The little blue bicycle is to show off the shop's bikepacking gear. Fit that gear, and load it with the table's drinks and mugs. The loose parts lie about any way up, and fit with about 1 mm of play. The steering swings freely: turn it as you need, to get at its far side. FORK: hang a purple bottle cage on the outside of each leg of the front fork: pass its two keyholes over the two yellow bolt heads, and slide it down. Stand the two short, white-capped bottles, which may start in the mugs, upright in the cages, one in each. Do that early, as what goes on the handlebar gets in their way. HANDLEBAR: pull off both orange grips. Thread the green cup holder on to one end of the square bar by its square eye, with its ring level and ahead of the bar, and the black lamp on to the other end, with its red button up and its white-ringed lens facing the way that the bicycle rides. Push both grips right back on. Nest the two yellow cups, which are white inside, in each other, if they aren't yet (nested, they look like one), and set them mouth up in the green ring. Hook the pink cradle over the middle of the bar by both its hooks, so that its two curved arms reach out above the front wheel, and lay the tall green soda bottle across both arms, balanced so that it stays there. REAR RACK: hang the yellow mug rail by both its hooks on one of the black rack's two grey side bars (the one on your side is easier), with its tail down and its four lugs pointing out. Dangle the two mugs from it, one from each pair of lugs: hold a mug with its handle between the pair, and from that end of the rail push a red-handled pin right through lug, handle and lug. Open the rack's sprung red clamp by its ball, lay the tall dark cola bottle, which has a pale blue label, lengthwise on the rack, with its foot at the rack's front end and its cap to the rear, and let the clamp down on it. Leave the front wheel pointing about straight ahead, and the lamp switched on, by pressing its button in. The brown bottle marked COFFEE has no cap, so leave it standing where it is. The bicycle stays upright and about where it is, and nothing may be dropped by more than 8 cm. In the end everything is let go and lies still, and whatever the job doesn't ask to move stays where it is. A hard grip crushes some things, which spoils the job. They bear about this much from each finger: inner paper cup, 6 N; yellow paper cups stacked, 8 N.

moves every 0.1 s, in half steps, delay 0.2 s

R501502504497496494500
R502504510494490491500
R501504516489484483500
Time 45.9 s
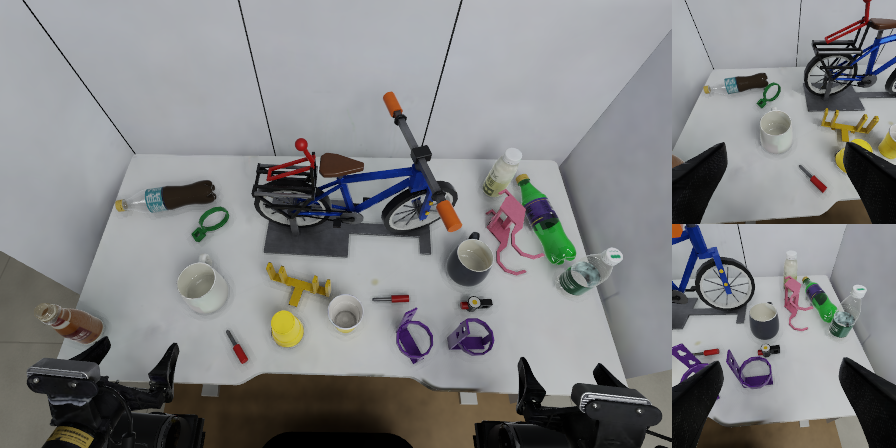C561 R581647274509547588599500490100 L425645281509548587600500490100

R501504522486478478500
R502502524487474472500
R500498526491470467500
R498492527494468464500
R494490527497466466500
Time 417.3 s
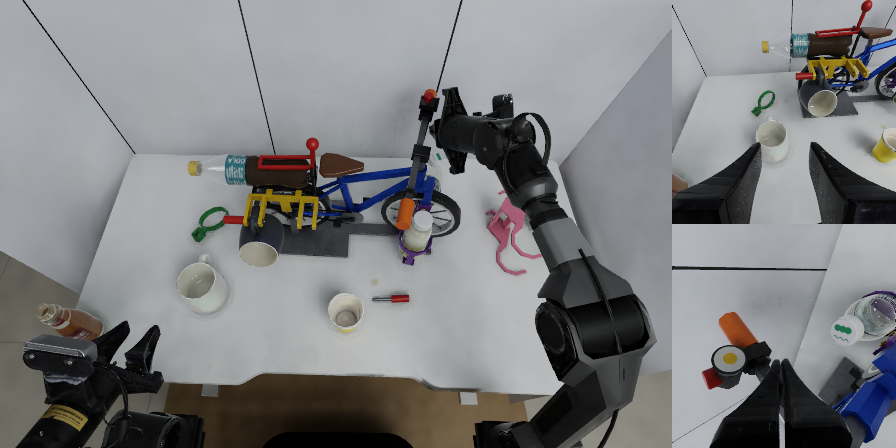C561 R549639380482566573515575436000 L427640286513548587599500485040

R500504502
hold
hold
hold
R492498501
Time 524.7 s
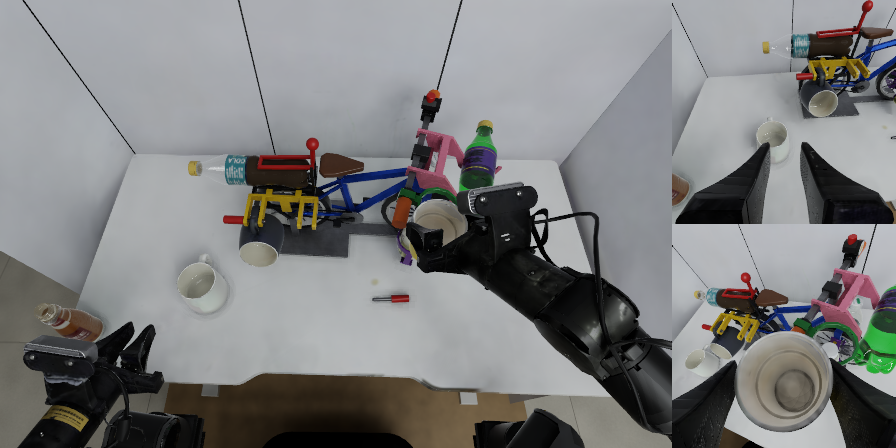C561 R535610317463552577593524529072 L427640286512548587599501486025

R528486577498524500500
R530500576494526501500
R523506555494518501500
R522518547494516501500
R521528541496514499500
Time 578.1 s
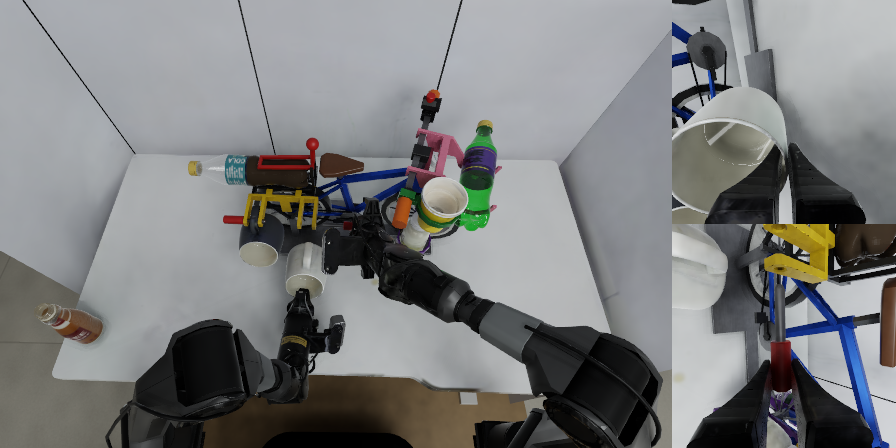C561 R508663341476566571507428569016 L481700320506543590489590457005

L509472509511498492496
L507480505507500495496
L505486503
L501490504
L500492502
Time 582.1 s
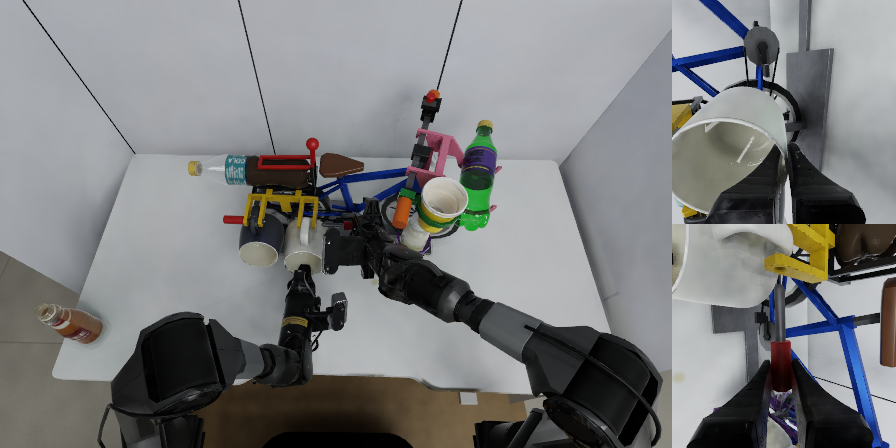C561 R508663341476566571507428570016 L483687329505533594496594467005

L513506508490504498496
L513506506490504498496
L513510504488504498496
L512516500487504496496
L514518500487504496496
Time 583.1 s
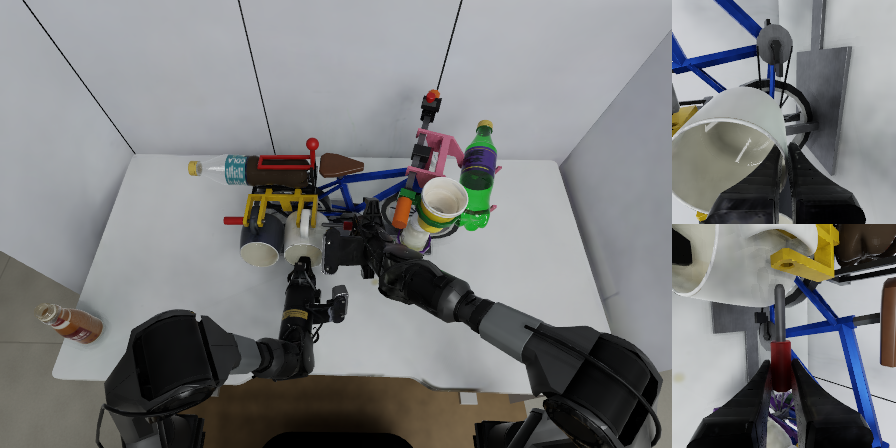C561 R508663341476566571507428570016 L483684332505530595496595470005

L513528490486506498496
L511526490486506500496
L509522491490504500496
L507514493492504501496
L503508495
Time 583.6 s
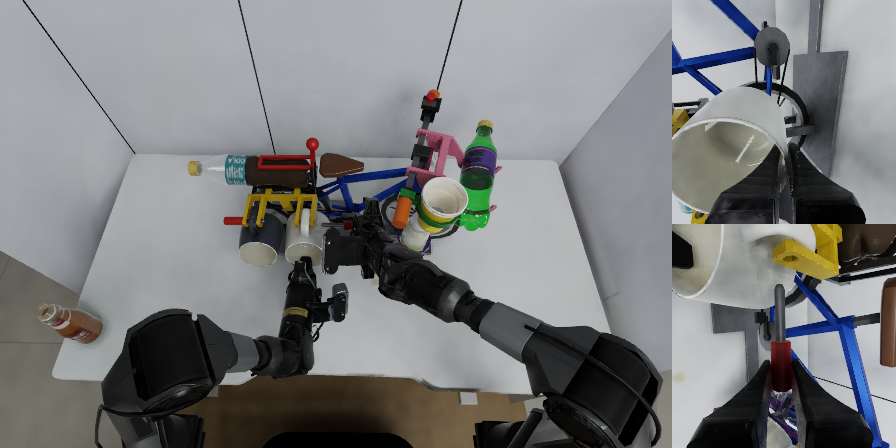C561 R508663341476566571507428570016 L483685332506534594497594466005

L504504497
L502502498
hold
hold
L502498500500502498496
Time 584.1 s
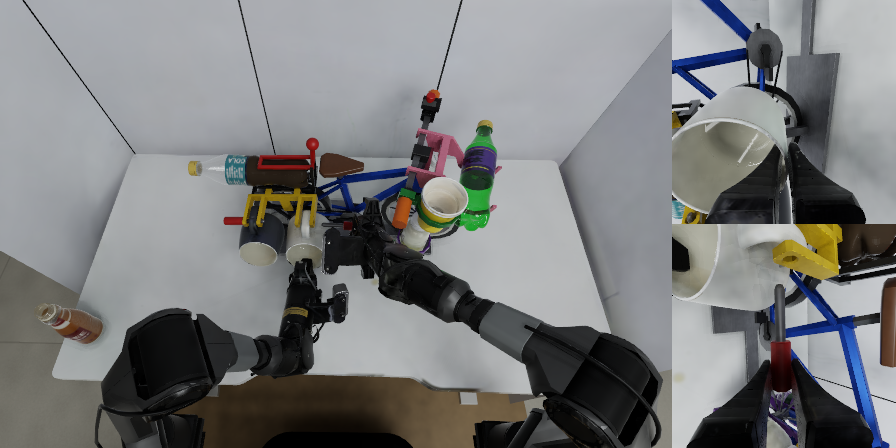C561 R508663341476566571507428570016 L484686332507537593498593463005

L504496499499502496496
L506494499501502494496
L506492499501502492496
L506492499501502492496
L506490499500502490496
L506490499502502490496
L506488499502502490496
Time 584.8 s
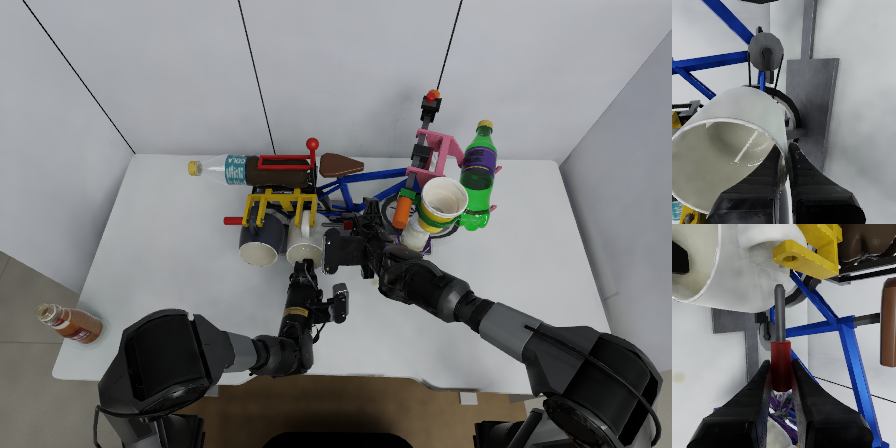C561 R508663341476566571507428570016 L485686331509538592501593462005

L506488499503502491496
L506490499503502491496
L504492499501502494496
L502494498
L500494500
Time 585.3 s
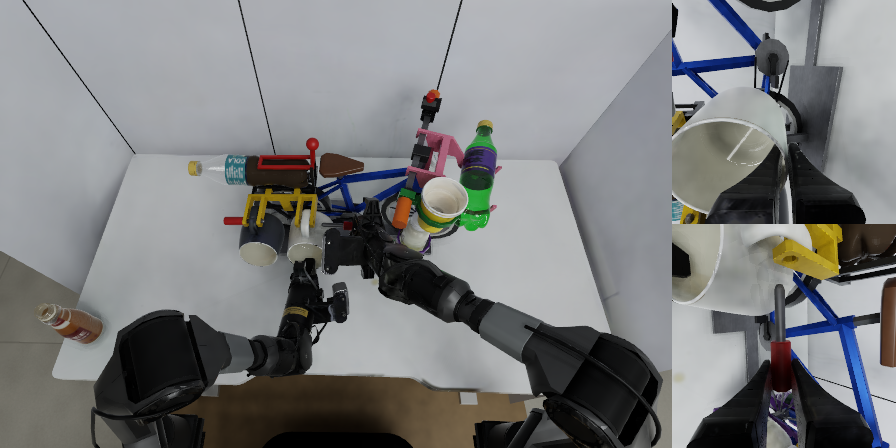C561 R508663341476566571507428570016 L486685331512537592505593462005

L500496500
hold
hold
hold
hold
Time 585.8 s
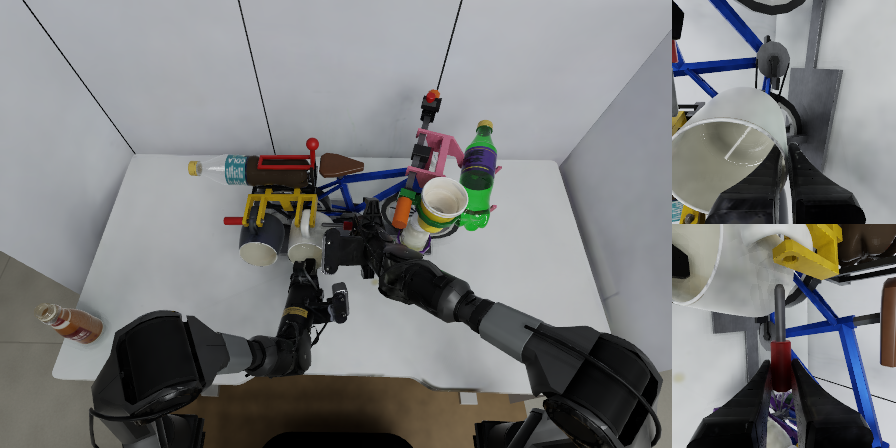C561 R508663341476566571507428570016 L486685331513537592506592462005

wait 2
R500498500
R500496500498500498490
R500494500
R498492500497500494490
R498488502
R498486500499500494490
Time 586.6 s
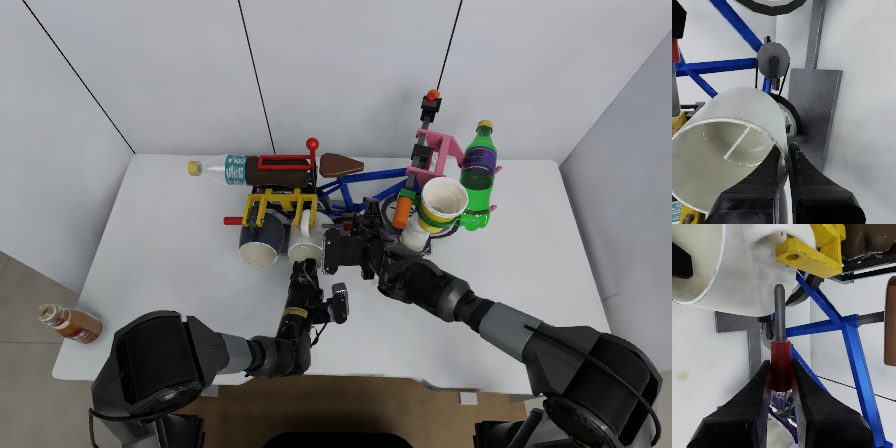C561 R509663341477568570507430571016 L486685331513537592506592462005

R496486501
R496486501499500494490
R494486499
R491488497497500494490
R491488497
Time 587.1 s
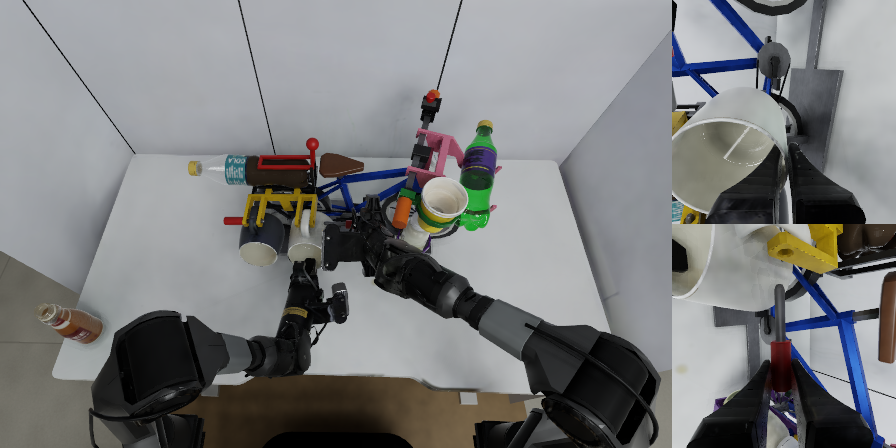C561 R510662342480570569506431572016 L486684331513537592506593462005

R491488497497498494490
R493486497
R493486497497498494490
R492486499
R492488499497498496490
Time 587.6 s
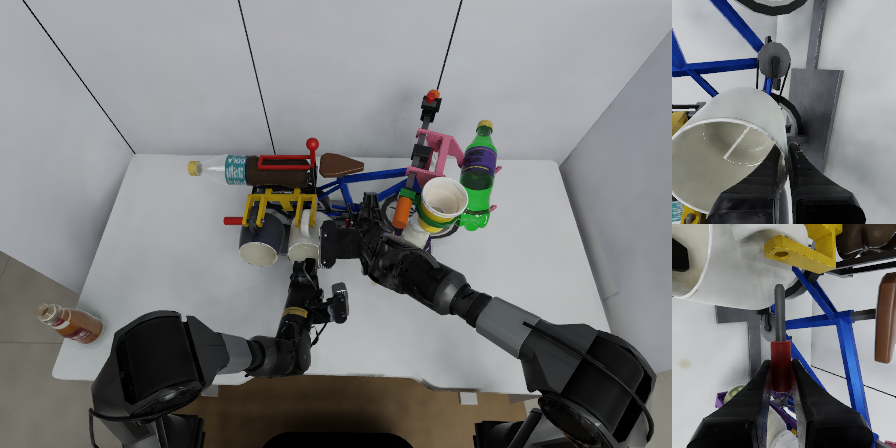C561 R509660341483572567505433574016 L486684331513537592506593463005

R491488497497498496490
R493488497497498494490
R493490497
R493492497
R491494497
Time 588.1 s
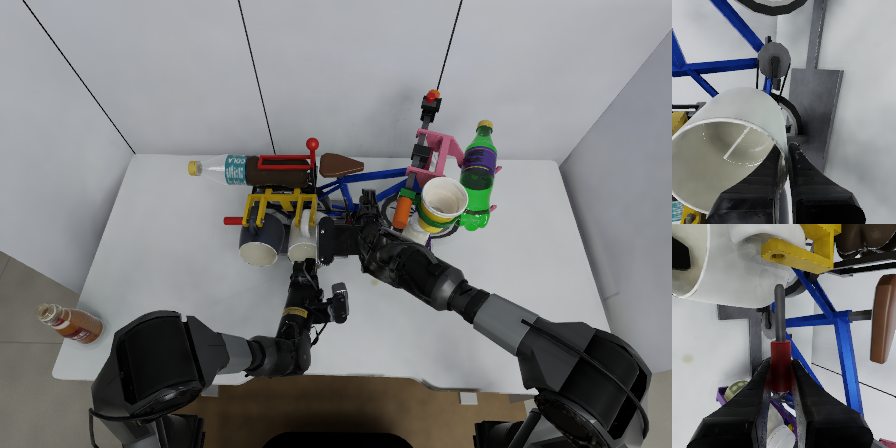C561 R509659341486575565503435576016 L486684331513537592506593463005

R492494499
R494494499
R496496501
hold
hold
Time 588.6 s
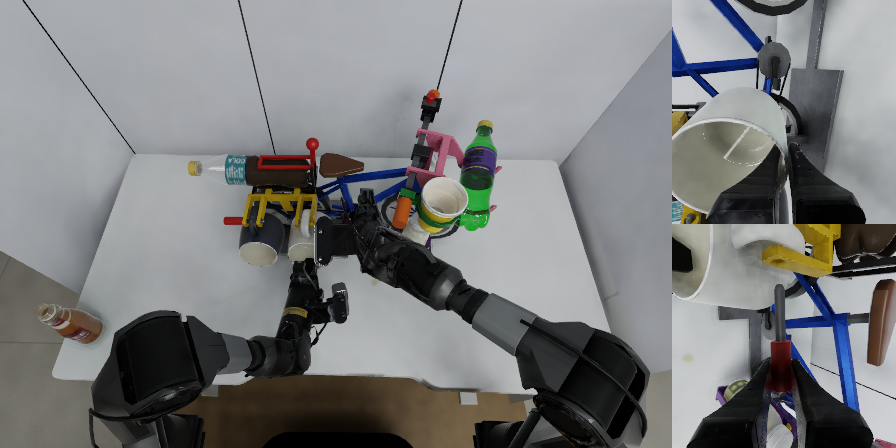C561 R508658341485574565502434575016 L486684331513537592506593463005

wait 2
R496500501
R492500499
R490500500
R490500500
R490500502
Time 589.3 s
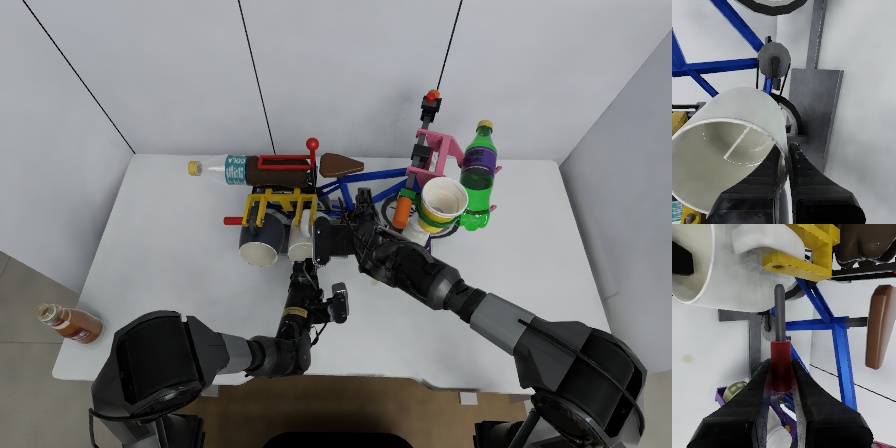C561 R507658341485574565501434575016 L486684331513537592506593463005

R490502502
R494500501
hold
hold
hold
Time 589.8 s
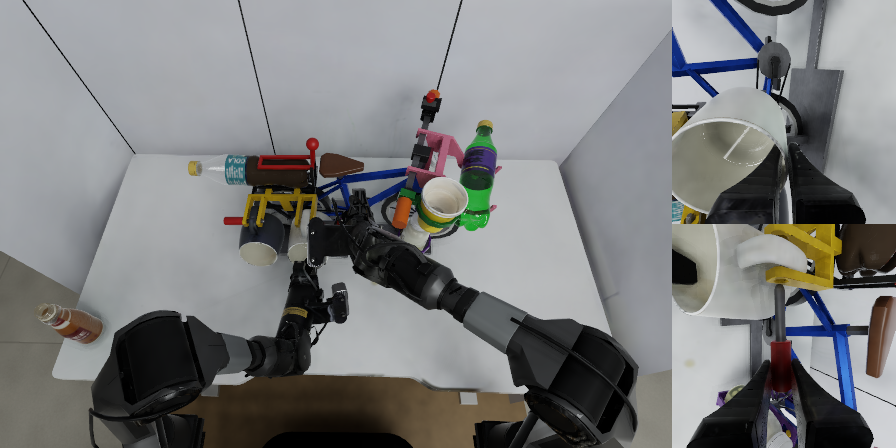C561 R505659341485575565501435576016 L486684331513537592506593463005

R498500500
R496500501
R494500501
R494498503
R494498503502498500490
R494498503
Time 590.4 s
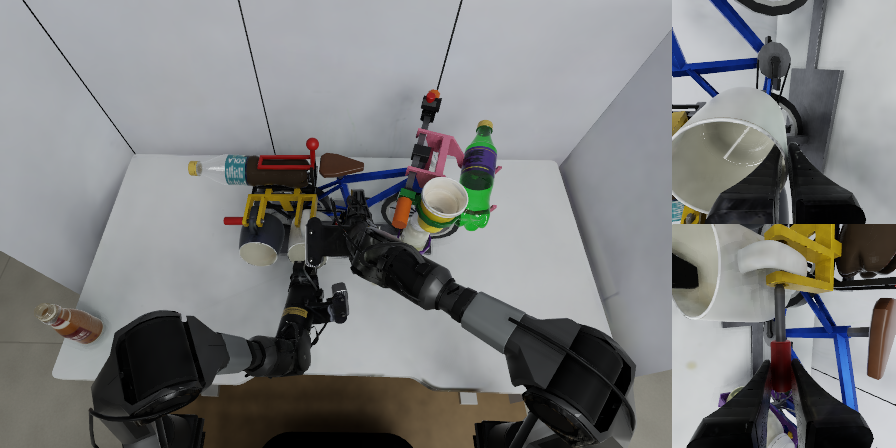C561 R504659341485575565502435576016 L486684331513537592506593463005

R496500503
R498498502
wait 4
R492500503
R486500502
R486500502
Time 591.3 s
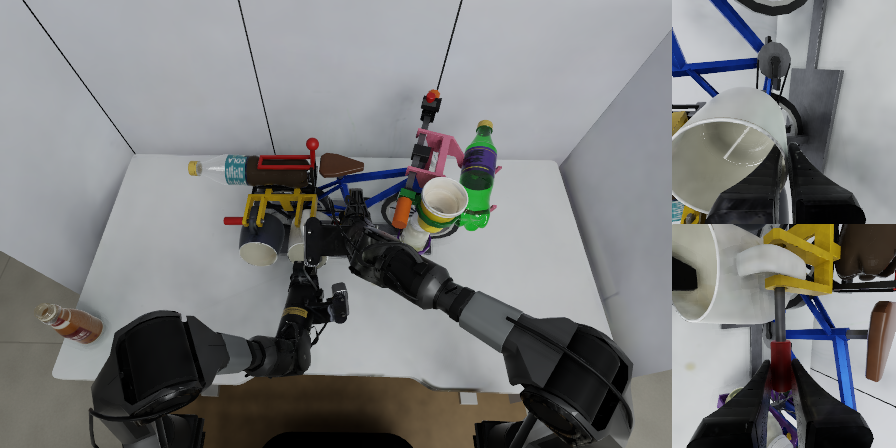C561 R504659341485575565502435576016 L486684331513537592506593463005

R486502500
R486502502
R490500502
R490500502
R488502502
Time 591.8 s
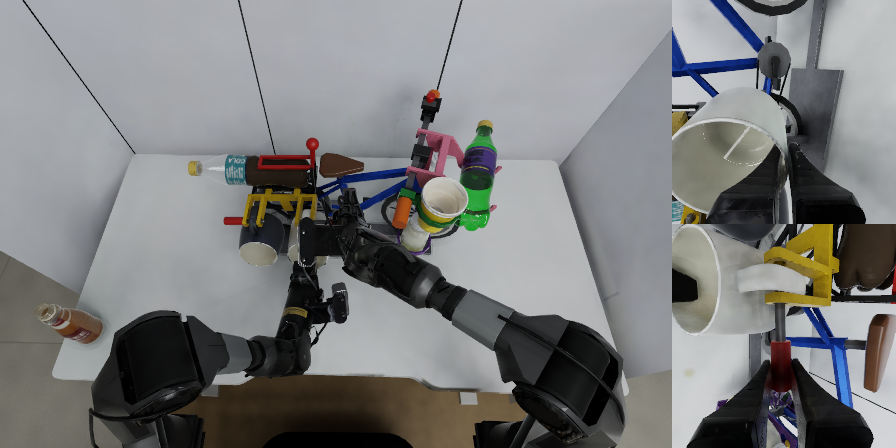C561 R501659342484574565501434575016 L486684331513537592506593463005

R492502499
R492502499
R490502500
R486502500
R486502502
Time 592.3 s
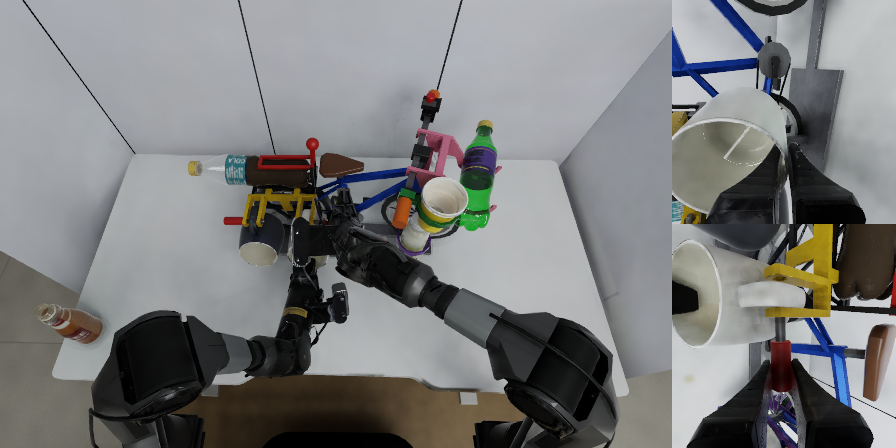C561 R498659342484574565501434575016 L486684331513537592506593463005

R486502502
R488502500
R488502500
R488502500
R492500501
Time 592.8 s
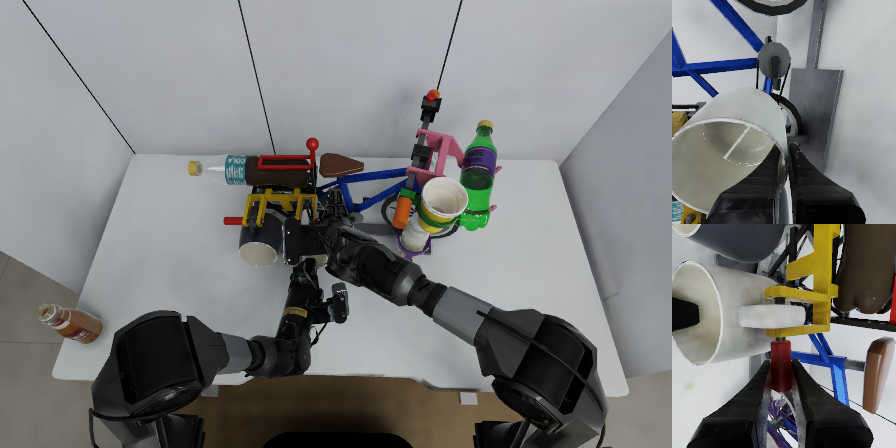C561 R495660342484574565501434575016 L486684331513537592506593463005

R496500501
R496500499
R496500499
R496500499
hold
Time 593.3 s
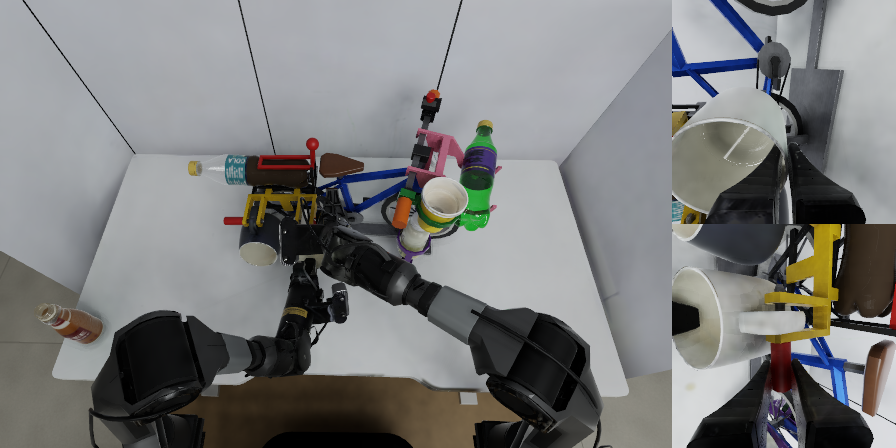C561 R494660342485574565501434575016 L486684331513537592506593463005

hold
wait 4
R496500501500500502515
R498500500500500502515
R498500500500500502510
R506500501
